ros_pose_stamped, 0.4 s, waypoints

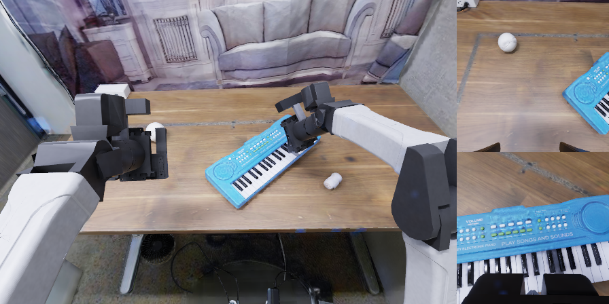R 510 -124 93, 53 32 -78, 53 -85 1, 0. L 334 253 226, 73 2 -68, 2 -100 -1, 74. Camera 0 63 634, 69 1 -73, -1 -100 -3
right_pose: {position: {x: 0.5096, y: -0.1242, z: 0.0926}, orientation: {x: -0.908, y: -0.259, z: -0.318, w: 0.086}}
right_gripper: {position: 0.0000}
left_pose: {position: {x: 0.3337, y: 0.2530, z: 0.2256}, orientation: {x: -0.917, y: -0.005, z: -0.399, w: 0.007}}
left_gripper: {position: 0.0740}

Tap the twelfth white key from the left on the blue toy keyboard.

right_pose: {position: {x: 0.5029, y: -0.1223, z: 0.0761}, orientation: {x: -0.913, y: -0.268, z: -0.294, w: 0.089}}
left_pose: {position: {x: 0.3337, y: 0.2530, z: 0.2255}, orientation: {x: -0.917, y: -0.005, z: -0.399, w: 0.007}}
